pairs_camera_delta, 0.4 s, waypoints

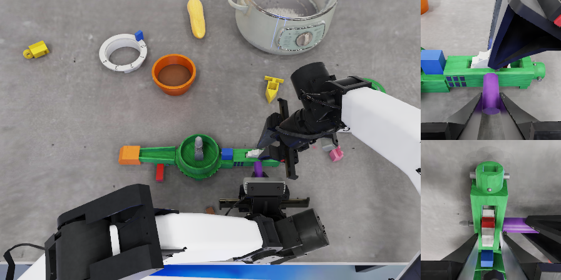R 105 24 724, -50 40 77, -1 89 -46, 21. L 100 77 720, -1 -55 84, 100 0 1, 17. Camera 706, 2 -46 -89

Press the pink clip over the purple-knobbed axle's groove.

R: rotation rx=+0.1 ry=-0.1 rz=+0.1 grip=-1 | L: position x=+0 y=+1 z=+0 rotation rx=-0.4 ry=-0.5 rz=+0.3 grip=+14
